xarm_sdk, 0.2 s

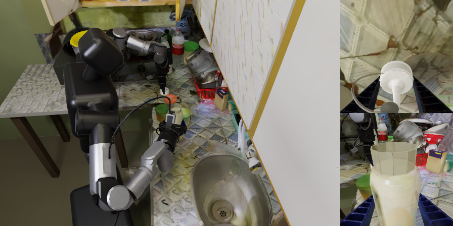R 355 -116 149, 57 81 -13, 82 -58 0, 69. L 445 281 21, 0 0 -100, 50 86 0, 60. Camera 14 -867 986, 27 67 -69, 92 -38 -1
right.set_servo_cartesian([354.9, -116.0, 148.6, -178.5, -82.5, 53.2])
right.set_gripper_position(568)
left.set_servo_cartesian([445.4, 281.3, 21.3, 179.9, 0.1, 149.8])
left.set_gripper_position(491)

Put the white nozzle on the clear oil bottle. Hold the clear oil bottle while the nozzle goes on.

right.set_servo_cartesian([348.9, -100.5, 150.4, -181.8, -83.1, 59.1])
right.set_gripper_position(233)
left.set_servo_cartesian([445.4, 281.4, 21.3, 179.9, 0.1, 149.8])
left.set_gripper_position(157)
